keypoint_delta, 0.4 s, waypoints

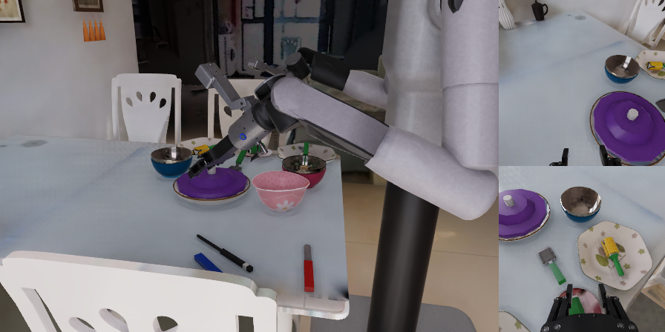R -6 311 1219, -64 66 -40, -55 -3 83, 38. L -100 298 769, -59 65 48, 63 0 77, 47. Camera 431, 0 36 93, 100 0 0

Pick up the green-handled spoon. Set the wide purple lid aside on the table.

R460523476583516474548518439 L499500595534510506523509529
